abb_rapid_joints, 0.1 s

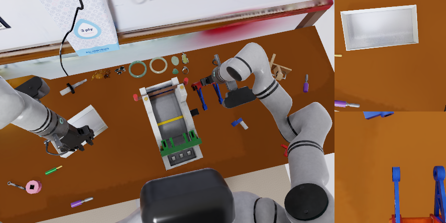R joints 42 97 -99 -83 41 93 204, 420 -216 94, 26 5 -96, -14 99 1, 20. L joints -61 -53 115 93 68 103 -253, 259 205 269, -15 -14 -98, 33 -94 8, 24. Camera 118 7 975, 25 -6 -97, -22 -97 0
T_ROB_R: MoveAbsJ [42.5,97.0,-99.1,-82.9,41.4,93.0,203.7], vmax, fine, tool0;
T_ROB_R: g_MoveTo 20.0;
T_ROB_L: MoveAbsJ [-61.1,-53.1,114.6,93.4,68.2,102.6,-253.2], vmax, fine, tool0;
T_ROB_L: g_MoveTo 23.8;

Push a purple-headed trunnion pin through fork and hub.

T_ROB_R: MoveAbsJ [43.7,95.8,-97.9,-83.9,42.3,95.1,204.3], vmax, fine, tool0;
T_ROB_R: g_MoveTo 0.0;
T_ROB_L: MoveAbsJ [-44.0,-49.4,108.4,102.7,69.7,96.2,-235.6], vmax, fine, tool0;
T_ROB_L: g_MoveTo 29.0;
